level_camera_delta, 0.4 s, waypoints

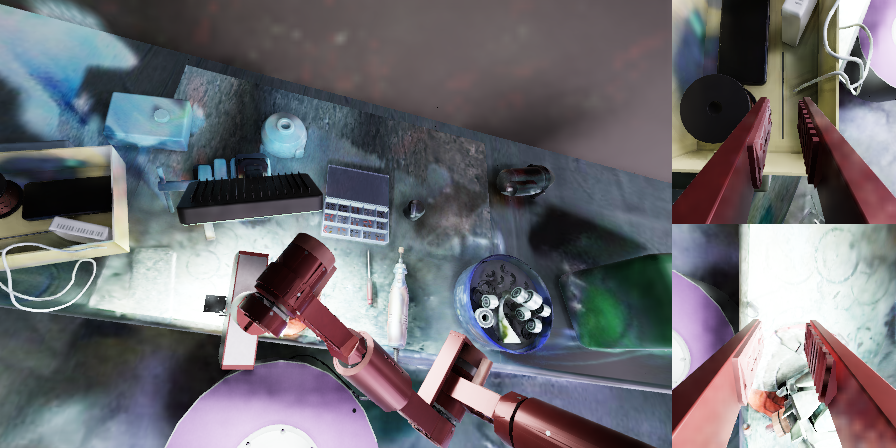R -45 636 72, -16 98 15, 5 -14 99, 27. L -471 532 166, 45 89 12, 27 -1 -96, 17. Base. Head -20 72. Camera 744, 21 91 35, 97 -22 0

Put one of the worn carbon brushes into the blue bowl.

R500500500500500500499 L497465503501500500499 B500500500 E500500
